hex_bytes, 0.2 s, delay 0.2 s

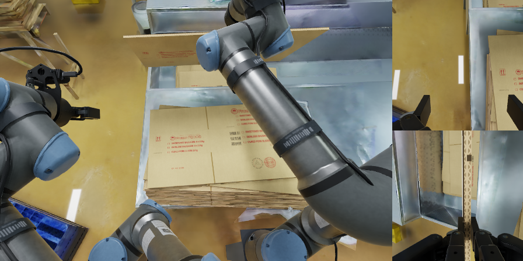R 114 480 666, -6 83 55, 6 55 -83, 9. L -340 529 348, -3 88 47, 100 0 5, 87. Camera 1047, 0 87 50, 100 0 0

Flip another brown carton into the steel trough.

875659C8385180280FFE9800800800800800800006
